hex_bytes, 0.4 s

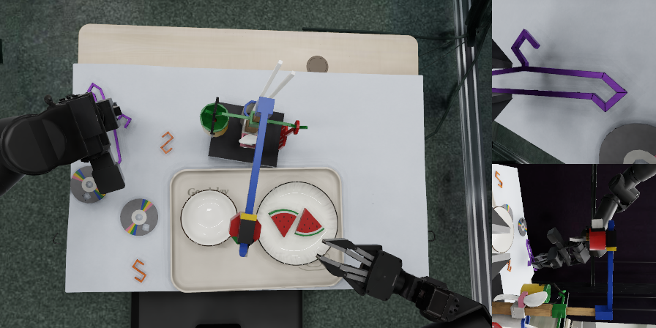R 201 685 -116, -92 0 39, 39 0 92, 21. L -231 815 154, -11 94 31, -96 -2 -29, 26. Camera 867, 8 100 6, 100 -8 0

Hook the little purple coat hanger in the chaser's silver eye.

800800800800800800CC38387B379A88D8397D6FFF
